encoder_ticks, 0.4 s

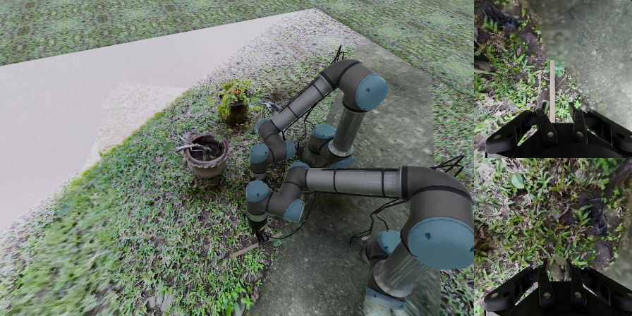R joints 99 -83 123 -129 -84 -46, 419 -73 89, -2 10 -99, -82 57 8, 44. L joints 52 -80 110 -112 -84 -50, 477 139 134, -4 16 -99, -20 96 17, 54. Camera 645 492 1130, -13 -62 -78, -98 21 0
3179,1098,3443,581,1091,1530,44,2643,1136,3295,773,1092,1480,54

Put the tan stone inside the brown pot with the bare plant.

3178,1096,3441,584,1091,1529,4,2642,1124,3278,803,1092,1480,54
